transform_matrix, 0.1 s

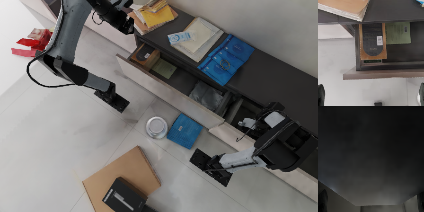R 296 -482 145, 0 -54 -84, 100 -1 1, 91. L 253 359 453, 45 -1 -89, -2 -100 -1, 98. Camera -103 -79 959, 26 18 -95, 57 -82 0
right matrix: 0.016 1.000 0.004 0.296 0.842 -0.011 -0.540 -0.482 -0.540 0.012 -0.842 0.145; gripper: 0.091
left matrix: 0.894 -0.024 0.448 0.253 -0.024 -1.000 -0.006 0.359 0.448 -0.006 -0.894 0.453; gripper: 0.098

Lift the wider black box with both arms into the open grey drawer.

right matrix: 0.027 0.999 0.036 0.301 0.838 -0.003 -0.546 -0.480 -0.546 0.045 -0.837 0.190; gripper: 0.092
left matrix: 0.903 -0.077 0.422 0.227 -0.086 -0.996 0.002 0.341 0.421 -0.038 -0.906 0.440
